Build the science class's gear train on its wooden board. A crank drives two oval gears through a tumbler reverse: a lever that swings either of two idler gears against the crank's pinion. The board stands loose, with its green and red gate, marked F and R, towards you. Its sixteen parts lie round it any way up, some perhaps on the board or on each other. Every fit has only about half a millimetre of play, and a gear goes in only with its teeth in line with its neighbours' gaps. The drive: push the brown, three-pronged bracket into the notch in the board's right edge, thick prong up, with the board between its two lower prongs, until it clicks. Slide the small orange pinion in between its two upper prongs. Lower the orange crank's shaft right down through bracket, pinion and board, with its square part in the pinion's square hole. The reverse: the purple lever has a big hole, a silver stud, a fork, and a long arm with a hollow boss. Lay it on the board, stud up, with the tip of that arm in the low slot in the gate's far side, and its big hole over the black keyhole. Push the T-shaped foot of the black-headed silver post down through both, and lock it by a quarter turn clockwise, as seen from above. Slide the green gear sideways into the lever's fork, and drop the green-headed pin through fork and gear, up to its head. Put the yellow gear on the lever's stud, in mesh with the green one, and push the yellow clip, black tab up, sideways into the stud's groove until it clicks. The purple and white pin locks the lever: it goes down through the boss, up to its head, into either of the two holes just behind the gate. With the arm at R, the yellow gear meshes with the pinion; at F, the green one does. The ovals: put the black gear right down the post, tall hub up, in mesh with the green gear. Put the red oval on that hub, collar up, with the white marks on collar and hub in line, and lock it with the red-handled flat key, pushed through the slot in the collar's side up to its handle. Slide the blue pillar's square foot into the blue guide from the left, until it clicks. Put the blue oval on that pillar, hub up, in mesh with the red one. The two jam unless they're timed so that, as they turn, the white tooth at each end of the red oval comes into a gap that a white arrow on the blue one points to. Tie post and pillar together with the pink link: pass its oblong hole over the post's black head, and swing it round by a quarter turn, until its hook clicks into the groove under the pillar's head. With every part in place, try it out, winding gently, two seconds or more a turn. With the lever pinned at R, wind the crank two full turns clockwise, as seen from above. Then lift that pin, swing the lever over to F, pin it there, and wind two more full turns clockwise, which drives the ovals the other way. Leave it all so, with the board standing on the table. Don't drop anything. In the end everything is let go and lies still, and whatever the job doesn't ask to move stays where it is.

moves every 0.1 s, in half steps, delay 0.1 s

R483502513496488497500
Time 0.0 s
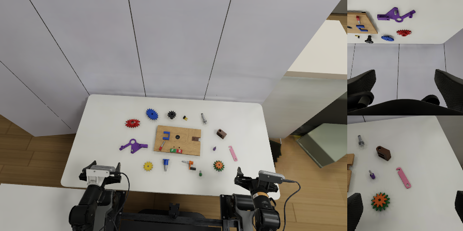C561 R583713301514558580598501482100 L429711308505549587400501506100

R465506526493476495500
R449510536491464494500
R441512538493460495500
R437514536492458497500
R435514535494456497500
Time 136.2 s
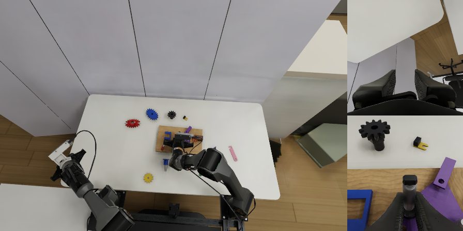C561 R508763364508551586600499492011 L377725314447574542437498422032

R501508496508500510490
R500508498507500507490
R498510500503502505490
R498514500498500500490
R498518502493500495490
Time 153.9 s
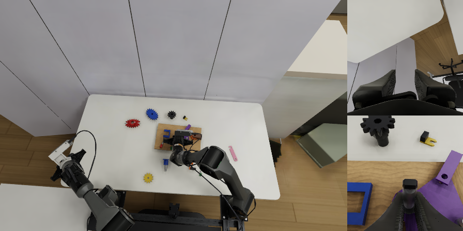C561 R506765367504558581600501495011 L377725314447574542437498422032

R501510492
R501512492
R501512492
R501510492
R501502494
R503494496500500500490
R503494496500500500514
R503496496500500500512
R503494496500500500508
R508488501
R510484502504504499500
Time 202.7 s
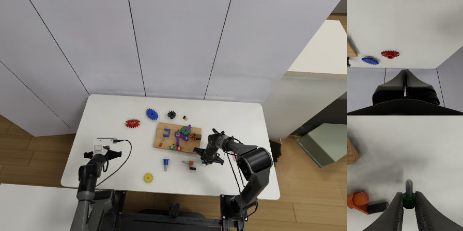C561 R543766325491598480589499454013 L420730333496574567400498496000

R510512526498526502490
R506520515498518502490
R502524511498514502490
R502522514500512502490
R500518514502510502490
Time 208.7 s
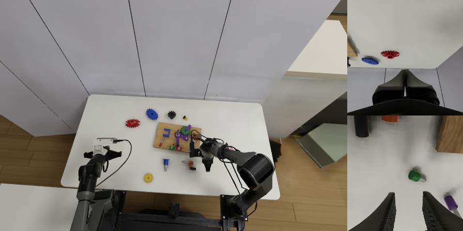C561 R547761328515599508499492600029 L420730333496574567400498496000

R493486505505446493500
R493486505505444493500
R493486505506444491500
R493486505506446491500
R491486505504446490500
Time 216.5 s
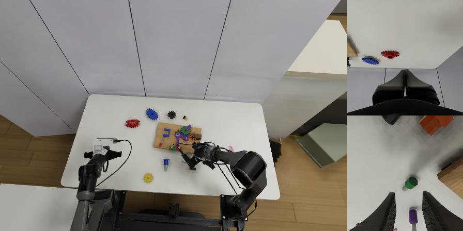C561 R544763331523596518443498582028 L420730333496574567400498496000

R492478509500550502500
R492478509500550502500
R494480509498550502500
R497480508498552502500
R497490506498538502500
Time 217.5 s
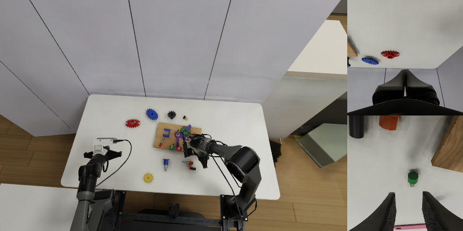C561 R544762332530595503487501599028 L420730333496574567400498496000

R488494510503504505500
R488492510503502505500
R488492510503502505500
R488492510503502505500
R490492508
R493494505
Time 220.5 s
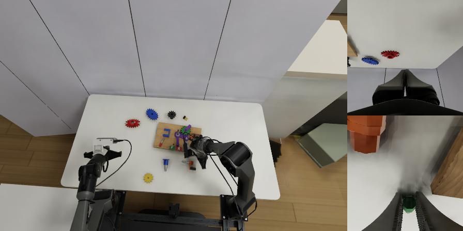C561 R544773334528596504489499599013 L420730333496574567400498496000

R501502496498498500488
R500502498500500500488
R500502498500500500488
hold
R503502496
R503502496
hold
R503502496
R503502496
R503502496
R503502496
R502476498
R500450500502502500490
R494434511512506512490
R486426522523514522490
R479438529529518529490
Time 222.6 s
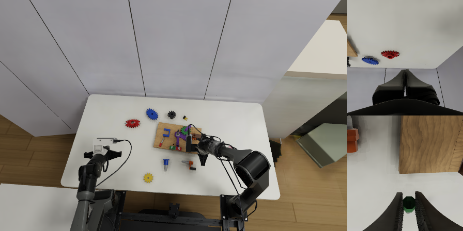C561 R540761339508597523507477597013 L420730333496574567400498496000

R469456548529524542490
R469456549529524542490
R467458549527524543490
R467460549525524545490
R465460553523520545490
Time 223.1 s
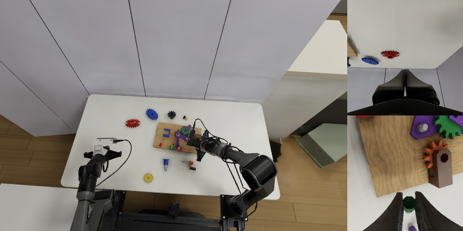C561 R535757347489591539530466589013 L420730333496574567400498496000

R462458556522518546490
R459454564526512547490
R454456567528508549490
R454464567524508551490
R457470564519510552490
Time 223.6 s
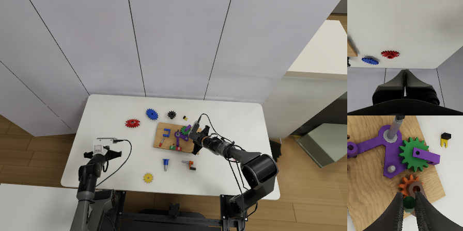C561 R528753357468578553548465581013 L420730333496574567400498496000

R462474556513512553490
R465476553509514552490
R468478547504514549490
R470480546502514547490
R472478544503510543490
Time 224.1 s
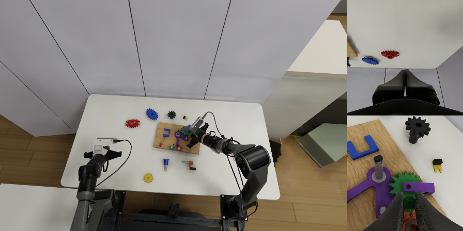C561 R522753366450563560565481574013 L420730333496574567400498496000

R474476544503508539490
R477482539503506531490
R480488533504506525490
R483488528504504521490
R488488524506504515490
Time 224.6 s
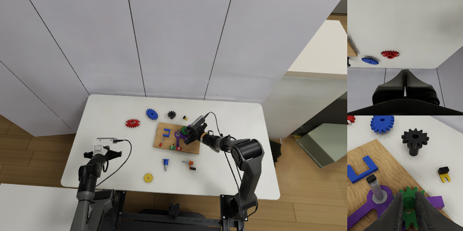C561 R518756370442554561571497570013 L420730333496574567400498496000

R492488523506504511490
R494488521507502507490
R496484522507502507490
R496482522509502506490
R496482522509502506490
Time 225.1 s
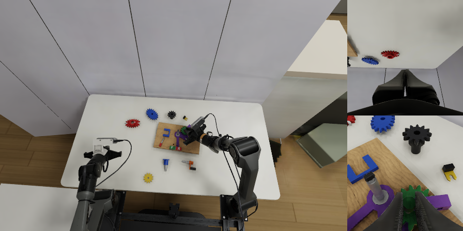C561 R517759371441553560571500570013 L420730333496574567400498496000

R496482522509502506490
R498480522510504504490
R498478522508504503490
R499476520508504503490
R499478520508502503490
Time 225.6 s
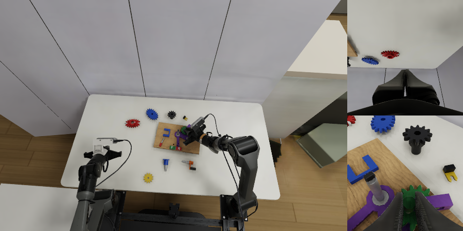C561 R517759371440552561571500570013 L420730333496574567400498496000

R499478520508502503490
R497480518506502503490
R500484512
R501490506
R500494502
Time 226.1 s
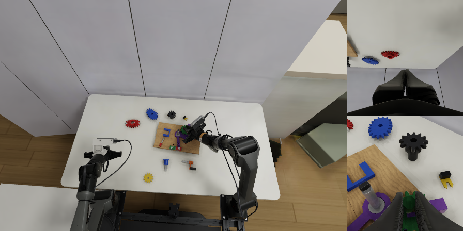C561 R517757373440550563572499569013 L420730333496574567400498496000

R500494500
R498494500
R498494500
hold
hold
hold
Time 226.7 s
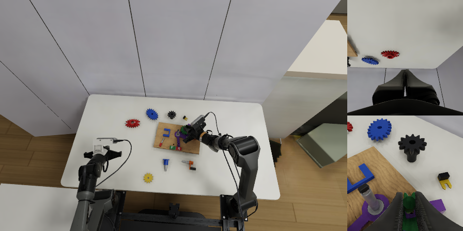C561 R517757374440549563572499569013 L420730333496574567400498496000

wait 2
R502504502
R503506509502500500490
R503506507
R502508502
R500510500
R500512498
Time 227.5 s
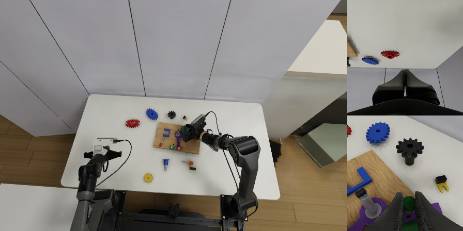C561 R517756375440548564573499569013 L420730333496574567400498496000

R500512498
R500512498
R500510498
R500506500
hold
hold
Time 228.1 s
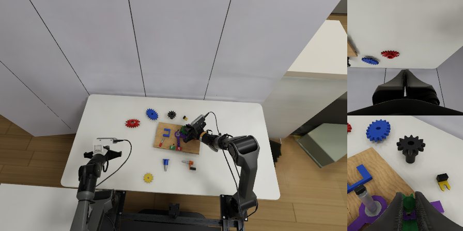C561 R517757375440549564572499569013 L420730333496574567400498496000

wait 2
R502504500
R502508500
R500510500
R500508498
R500508498
R502506498
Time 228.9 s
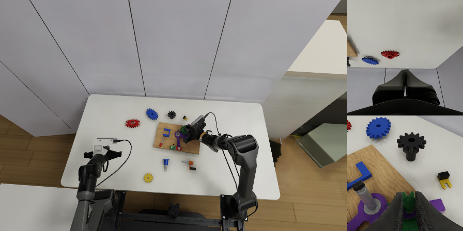C561 R517759375440549563572498570013 L420730333496574567400498496000

R502506498
R502506498
R502504498
R502504498
R500504498
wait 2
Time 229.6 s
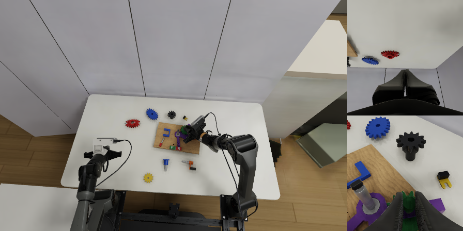C561 R517759375440548564572498569013 L420730333496574567400498496000

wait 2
R500508498
R500514498
R500514498
R500514498
R500516500
R500516500
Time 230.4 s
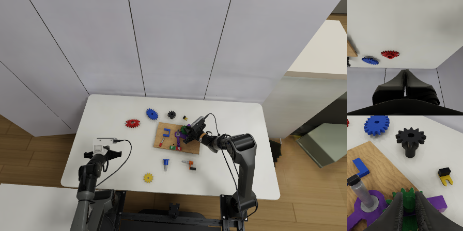C561 R517762375440549564572499569013 L420730333496574567400498496000

R500514502
R500508502
R500508500
R500508500
R500508500
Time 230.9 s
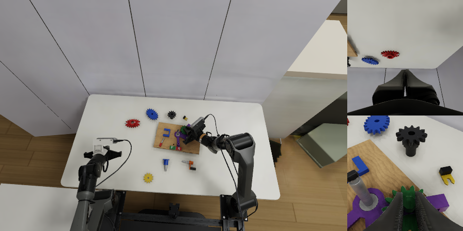C561 R517763375439547564572499569013 L420730333496574567400498496000

R500508500
R502508500
R502508500
R500508500
R502506500
R502506498
R502506498
R502506498
R500504498
R500500498
hold
R500500498
R503500496
R503500492
R506500491
R506500487
R507502485
R507502481
R507502483
R507500485
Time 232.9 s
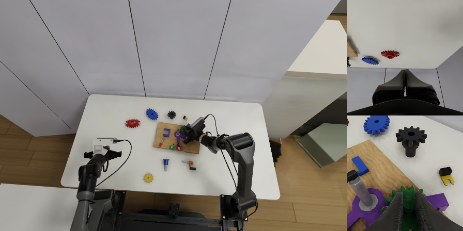C561 R517763375439547564572498569013 L420730333496574567400498496000

R504500487
R504500487
R504500487
R504500487
R504500489
R503500492
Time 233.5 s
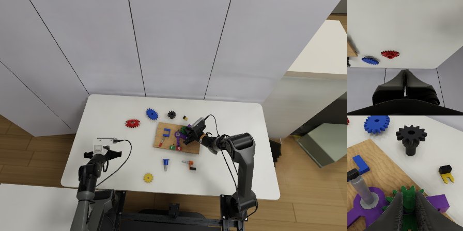C561 R517763374440547564572498569013 L420730333496574567400498496000

hold
hold
hold
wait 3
R500498500500500500514
R500498500500500500512
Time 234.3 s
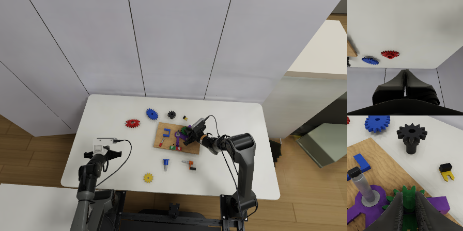C561 R518763373440548564572499569014 L420730333496574567400498496000

R500498500500500500509
R496490510
R497490508
R497490508
R497490508
R497490508
R497492508
R497492506
R497494504
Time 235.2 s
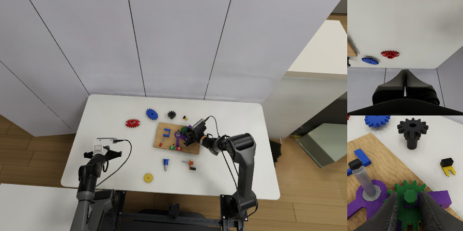C561 R518764372440549563572499569024 L420730333496574567400498496000

R498496502
R498496502
R498496502
hold
R503486494 L518520487493504493540
R508474487 L537538472484506485540
R517462474496502499500 L554556459474508483540
R523464461490506498500 L561564452469508482540
R525472460486506498500 L553560454470506485532
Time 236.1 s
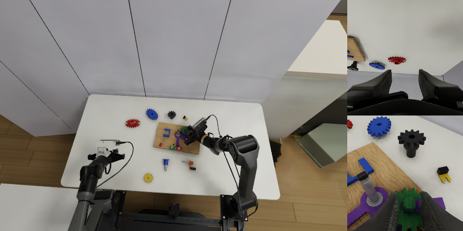C561 R519758371440548564573499569024 L426735329503578562400504500053

R523484451476512496540 L549558454467508490516
R518492442468518497540 L551564450461510493500
R514500452472516495530 L537552460466508496500
R513502447468520497511 L533552459463508502500
R516500442466524498500 L538554456459512503500
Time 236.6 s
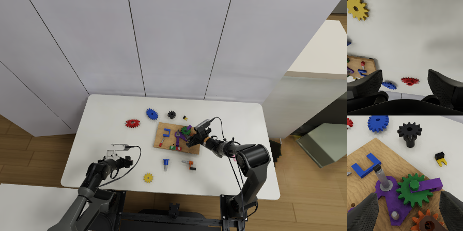C561 R523752363447557562579507561067 L437744322513588545401512505077

R518494430460530497500 L543556453454512508500
R521492424458532497500 L540552456453514514500
R523492415462522485500 L535546459458514517500
R526494407466510476500 L531542463462514520500
R524498419474502475500 L522534467471510517500
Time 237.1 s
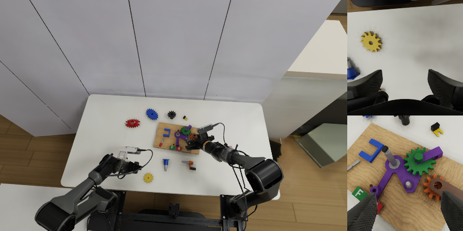C561 R525747351460572556589515544069 L445754314510598516401508513077

R524498419471508481500 L519544473475508518500
R524492419470518487500 L517556474479508519500
R522490421465526490500 L511544484485506514500
R522488431465532494500 L505522495495502507500
R519488434466534496500 L500508500
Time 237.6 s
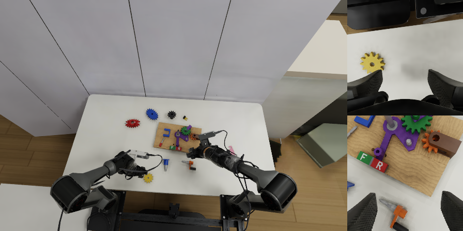C561 R529745335473586544594514532069 L449762309500600499402500518077

R517488434464536498500 L498504500
R517490434464536496500 L498504500
R517492436463536494500 L500504500
R517492436463534492500
R517492438463534492500
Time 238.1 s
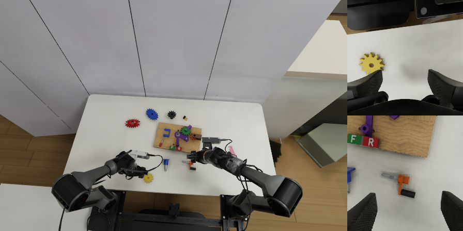C561 R532741324484594529599516504069 L449763309498600499402499518077

R514494454473524493500
R511494457475520492500
R511494459477518490500
R511494459477518490500
R510500465481514491500
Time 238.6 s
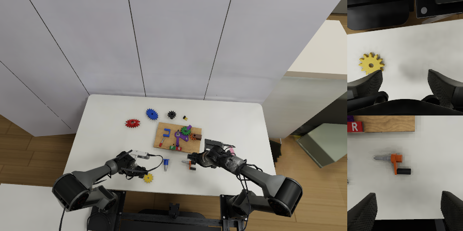C561 R534738317491598516598512485069 L449763309498600499402498518077

R509502469483512491500
R507502471483510491500
R509502471481510491500
R509504469481510491500
R509504469482510489500
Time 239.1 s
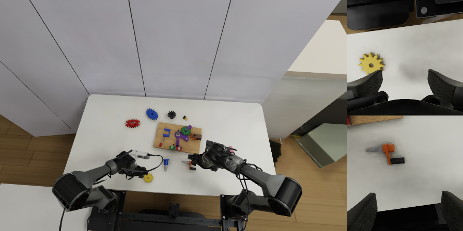C561 R535737313495600508597507475069 L449763309498600499402498518077

R509504473483508491500
R506504479487504492500
R505506485491502494500
R504508487493500495500
R504508487493500495500
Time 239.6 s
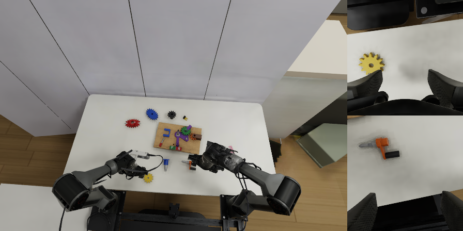C561 R535736311497600504596504471069 L449763309498600499402498518077

R504508489493500495500
R504506489495500495500
R503504492
R501502496
hold
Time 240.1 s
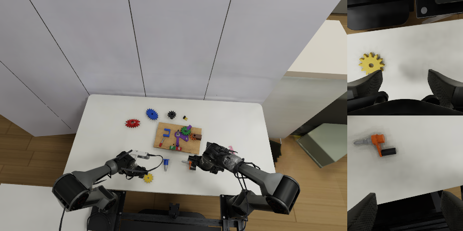C561 R536737310499600501596501471069 L449763309498600499402498518077

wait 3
L519504495500502500500
L540506493498504500500
L563508490
L577510489
L569508488
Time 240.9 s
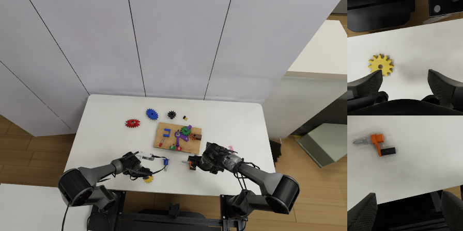C561 R536737309500600501596501471069 L456764308497600498402498521077

L555520489500494498500
L541528489500494500500
L526524492
L513526496
L504528499
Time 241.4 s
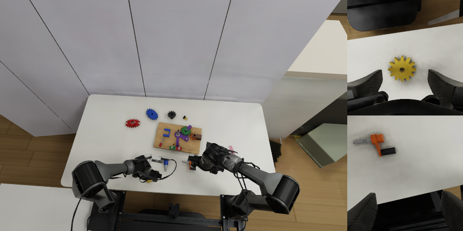C561 R536737309500600501596501471069 L466769306497600499402498519077

L500528498
L495522495
L491520494
L489520494
L489518494
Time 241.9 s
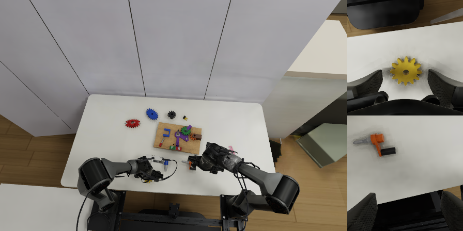C561 R536737309500600501596501471069 L468773306499600499402499518077

L486516489
L482514487497500506500
L478514486495500505500
L480512486495500505500
L480512486495500505500
L480512486495500505500
L480512486495498505500
L480512486497500506460
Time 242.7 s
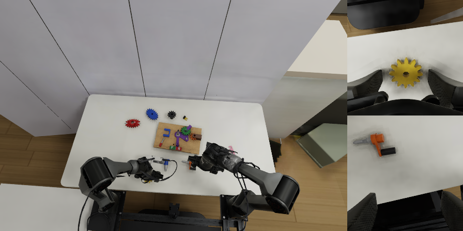C561 R536737309500600501596501471069 L468774306499600500402499519077

L480512486495500505460
L478512486495500507460
L478512486495500507460
L478512486495498507460
L478512486495500507460
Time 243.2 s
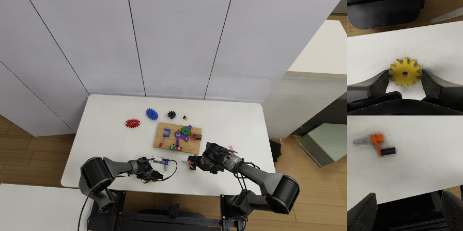C561 R536737309500600501596501471069 L468774306499600500402499519055

L478512486495498507490
L478512486495498507490
L478512486495500507490
L478512486495498507490
L478512486495498507490
L478512486495498507490
L478512486495498507490
L478512486495498507490
L489484494497500504490
L500456502500500500490
L505454531500506500490
L509464554500512500490
L508478562500516500490
L501488553497516504490
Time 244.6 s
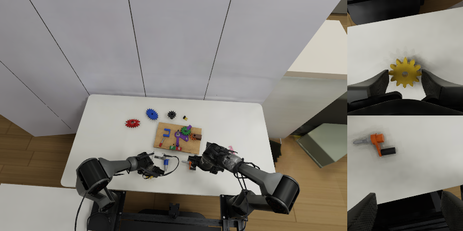C561 R536737309500600501596501471069 L470768312500600501402500522055

L495494530497510504490
L493506517497508504490
L492516513497508504490
L493520515497506504490
L495516515498506502490
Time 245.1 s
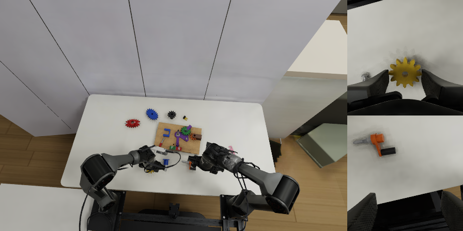C561 R536737309500600501596501471069 L470769318498600500404498528055

L499512516
L500512512
L501514508
L499516506502502498490
L499512504
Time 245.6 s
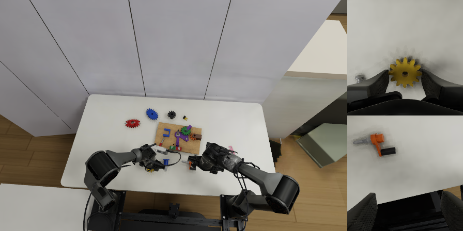C561 R536737309500600501596501471069 L470772320498600499405498530055

L498508502
L492506497
L490504496
L490502496
L489502494498500502515
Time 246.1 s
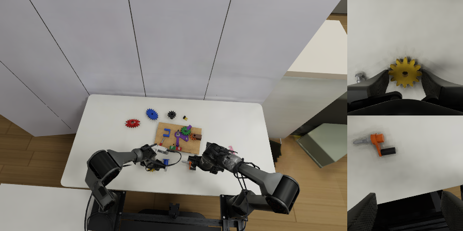C561 R536737309500600501596501471069 L471773321499600501405499530055

L491502494498502502515
L492502497498500502513
hold
hold
hold
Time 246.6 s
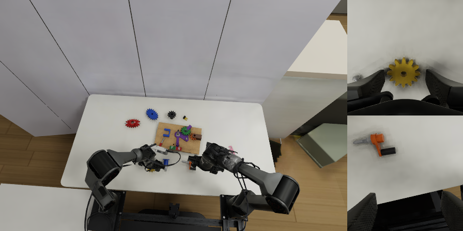C561 R536737309500600501596501471069 L470774321499600500405499531069

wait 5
L500476500
L500452500
R483506503498498498500 L481434505505498493500
R466510506495496495500 L465426514512496488500
R452512510495494493500 L451428516515494484500
R460506509497496495500 L460452507510494490500
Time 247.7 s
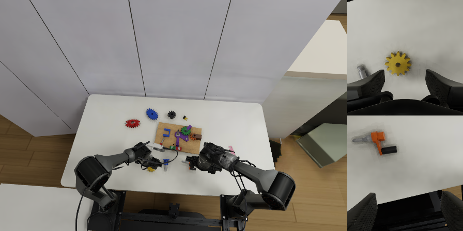C561 R533739310502600499596497472069 L466764322502600504404501529069

R450510510497496495500 L458460507512494490500
R435514511497496495500 L454460510517492487500
R421518513497496495500 L445456515523490486500
R435514511 L457464513518492487500
R433514511498498498500 L463464516522492488500
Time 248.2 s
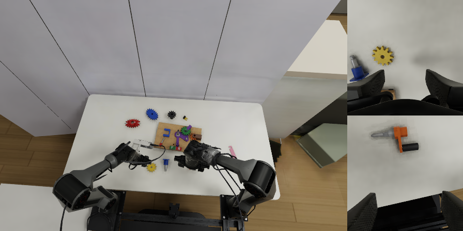C561 R521743312507600496597492476069 L455755323509599513403506524069

R427516512 L462462518524490488500
R416518514 L456458519528490489500
R435514511 L467466517524492492500
R435512511 L467466517525492494500
R427514510 L462464518527488495500
